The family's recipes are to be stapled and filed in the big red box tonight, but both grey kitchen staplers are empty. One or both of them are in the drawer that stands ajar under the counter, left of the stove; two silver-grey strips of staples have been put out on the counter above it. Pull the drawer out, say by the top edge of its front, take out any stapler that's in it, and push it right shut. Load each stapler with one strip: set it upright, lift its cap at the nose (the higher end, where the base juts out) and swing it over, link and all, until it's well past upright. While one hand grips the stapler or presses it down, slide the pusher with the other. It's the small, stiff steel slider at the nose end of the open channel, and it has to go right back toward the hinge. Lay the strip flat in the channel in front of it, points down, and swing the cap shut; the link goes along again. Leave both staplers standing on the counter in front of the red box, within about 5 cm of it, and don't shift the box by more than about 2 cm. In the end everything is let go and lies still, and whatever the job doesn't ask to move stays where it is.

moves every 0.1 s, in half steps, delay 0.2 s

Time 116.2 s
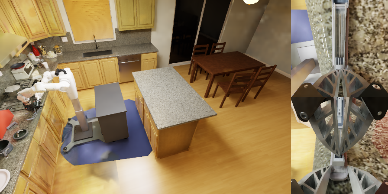C539 R120857594512550414401499486027e126784726 L121851592500600500401500485000e191744590

R501504503 L513512445
R501504503 L513512447
R501504503 L515512446
R501504503 L512510456
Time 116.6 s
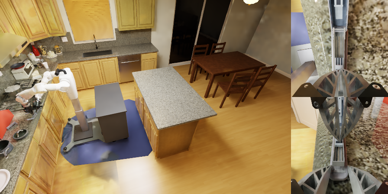C539 R120857594512550414401499486027e126784726 L122851583499600500401499485000e192745589

R501504503 L511510466
R501504503 L510498482
R501504503 L510490488
R501504503 L505460504501500498530
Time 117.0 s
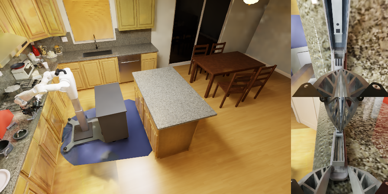C539 R120857594512550414401499486027e126784726 L123852576499600500401499484000e194746588

R501504503 L500434515500500500530
R501504503 L494454511499500502521
R501504503 L496484507
R501504503
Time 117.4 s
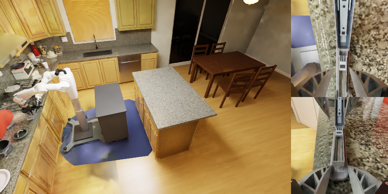C539 R120857594512550414401499486027e126784726 L123843577500600500401500484030e195744588

R501504503
R501504503
R501504503
R501504503
R501504503
R501504503
R501504503 L486502504498516499500
R501504503 L473502506496530499500
R501504503 L464502507494534500500
R501504503 L462502507494534500500
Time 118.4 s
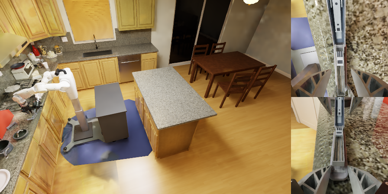C539 R120857594512550414401499486027e126784726 L121843578500600499400500495030e193743590

R501504503 L462502509496536501500
R501504503 L464502507495534503500
R501504503 L464502507495534503500
R501504503 L465504510495534503500
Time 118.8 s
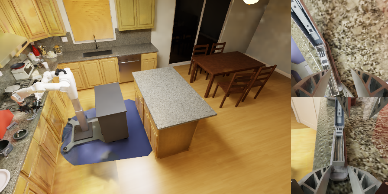C539 R120857594512550414401499486027e126784726 L114843580499600495402500521030e187744593

R501504503 L465506512495532503500
R501504503 L467506512496532501500
R501504503 L468506515497532501500
R501504503 L468508515497530501500
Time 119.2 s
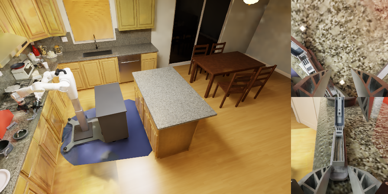C539 R120857594512550414401499486027e126784726 L108844582497600492409500541030e183745595

R501504503 L469510518497530501496
R501504503 L471510520499530502500
R501504503 L474510521499528502500
R501504503 L475512519499526502500
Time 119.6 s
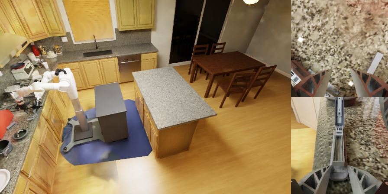C539 R120857594512550414401499486027e126784726 L101846586494599492423500563027e179747598

R501504503 L474514523499526502500
R501504503 L474514523499526502500e479502521
R501504503 L478514522500526500500e480500523
R501504503 L484510512498520499500
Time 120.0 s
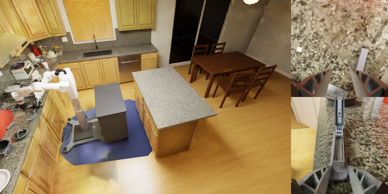C539 R120857594512550414401499486027e126784726 L095848591490599494437499577027e176749600

R501504503 L487510508498516499500
R501504503 L492506506500510500500
R501504503 L493504508500508500500
R501504503 L491504508500510500500e490494518
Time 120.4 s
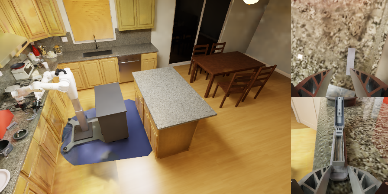C539 R120857594512550414401499486027e126784726 L093850593490599494446500584027e173749604

R501504503 L490508512500510500500e486492523
R501504503 L491504501497510501500
R501504503 L491504503497510501500
R501504503 L495502503
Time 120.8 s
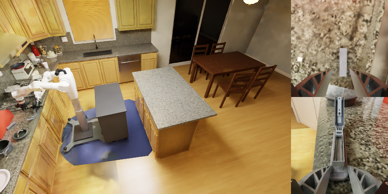C539 R120857594512550414401499486027e126784726 L091851595489599494453500588027e171749606

R501504503 L499502504
R501504503
R501504503
R501504503
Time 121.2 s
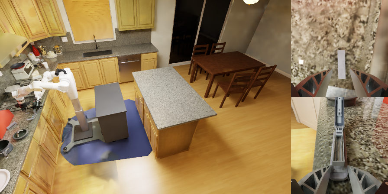C539 R120857594512550414401499486027e126784726 L090851596489599494455500589027e170749606

R501504503
R501504503
R501504503
R501504503 L500506500503498499500
R501504503 L502512501
R501504503 L502514501501496498500
R501504503 L501512503e488498519
R501504503 L500514500501496498500e486496523
R501504503 L502510494
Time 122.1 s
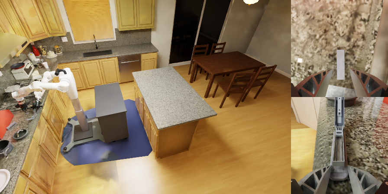C539 R120857594512550414401499486027e126784726 L091854597490599496453499588027e170750607

R501504503 L502512494
R501504503 L501516498
R501504503 L503514499
R501504503 L501510498e491496520
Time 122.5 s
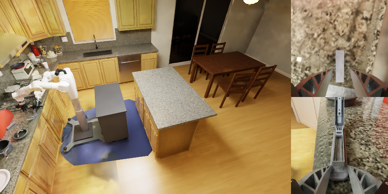C539 R120857594512550414401499486027e126784726 L091856596490599496452499588027e168750609

R501504503 L501508498e490494524
R501504503 L502504492
R501504503 L502504494
R501504503 L500500500
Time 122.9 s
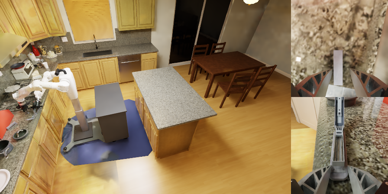C539 R120857594512550414401499486027e126784726 L090858597490599496452499588027e167750612

R501504503
R501504503
R501504503
R501504503 L501498498
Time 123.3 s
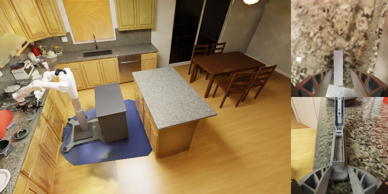C539 R120857594512550414401499486027e126784726 L090858597491599496452499588027e166750612

R501504503 L501494498
R501504503 L501496498
R501504503
R501504503 L500498500502500501481
R501504503 L500498500502500501481
R501504503 L500498500500500500491
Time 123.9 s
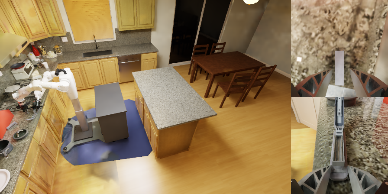C539 R120857594512550414401499486027e126784726 L090857597490599495452499588017e167750612

R501504503
R501504503
R501504503
R501504503 L500488500500500500504
R501504503 L500476500
R501504503 L508448502e512464514
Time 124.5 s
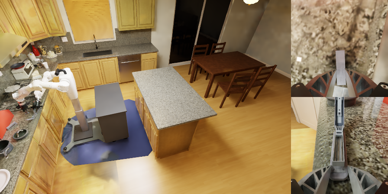C539 R120857594512550414401499486027e126784726 L091857597491599496452499588012e167748613

R501504503 L515428505e522448516
R501504503 L508450501
R501504503 L503486499
R501504503 L504504499
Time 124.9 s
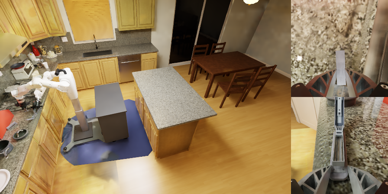C539 R120857594512550414401499486027e126784726 L092845597490599496452499588012e169743614

R501504503
R501504503
R501504503
R501504503
R501504503
R501504503 L513498485501486498500
R501504503 L527496473501470498500
R501504503 L532492464501466498500
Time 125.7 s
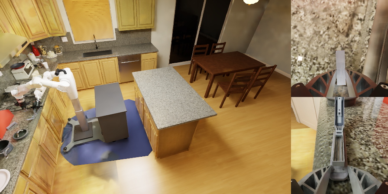C539 R120857594512550414401499486027e126784726 L093846597491600496448499586011e170741614

R501504503 L532492464503466499500
R501504503 L533492462503464499500
R501504503 L534492465501464496500e522496471
R501504503 L531492468501464498500e522496469
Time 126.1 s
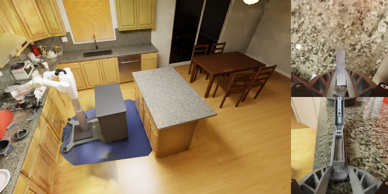C539 R120857594512550414401499486027e126784726 L100845590494600495428499569011e173740612

R501504503 L527492481506466500500
R501504503 L530492484504466499500
R501504503 L531496482502464501500
R501504503 L531498495503466499500
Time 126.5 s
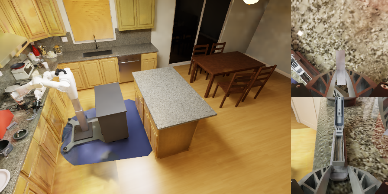C539 R120857594512550414401499486027e126784726 L106844585497600495414500551011e176739608

R501504503 L532498500503466499500
R501504503 L529498507503466499500
R501504503 L532500512504466499500
R501504503 L531500516504466501500
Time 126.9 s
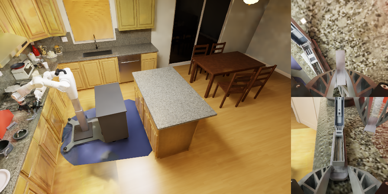C539 R120857594512550414401499486027e126784726 L112844584499600496404500527011e180736607

R501504503 L531500514502466501500
R501504503 L516498509502480501500
R501504503 L514500509502484501500
R501504503 L517502507502480501500
